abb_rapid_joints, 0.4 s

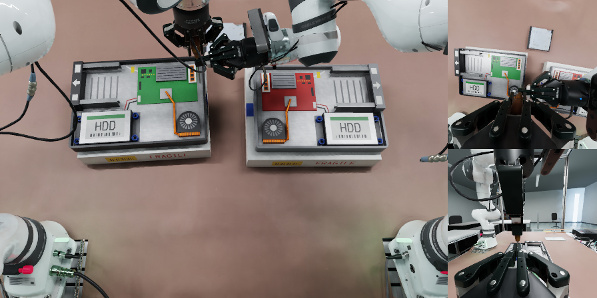R joints 8 35 34 -108 99 123 -144, 435 84 274, -17 98 -5, 99 17 0, 4. L joints -61 11 16 -99 -2 110 -54, 435 90 325, 0 0 -100, 17 -99 0, 24. Camera -95 19 1042, 35 0 -94, 0 -100 0
T_ROB_R: MoveAbsJ [8.1,34.5,33.9,-108.4,99.1,122.6,-143.9], vmax, fine, tool0;
T_ROB_R: g_MoveTo 3.7;
T_ROB_L: MoveAbsJ [-61.3,11.3,16.2,-99.0,-1.8,109.6,-54.0], vmax, fine, tool0;
T_ROB_L: g_MoveTo 23.9;

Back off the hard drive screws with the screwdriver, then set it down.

T_ROB_R: MoveAbsJ [8.3,34.2,33.7,-108.4,99.0,122.2,-143.4], vmax, fine, tool0;
T_ROB_R: g_MoveTo 39.9;
T_ROB_L: MoveAbsJ [-61.2,11.8,16.0,-99.0,-1.5,109.6,-54.2], vmax, fine, tool0;
T_ROB_L: g_MoveTo 0.0;
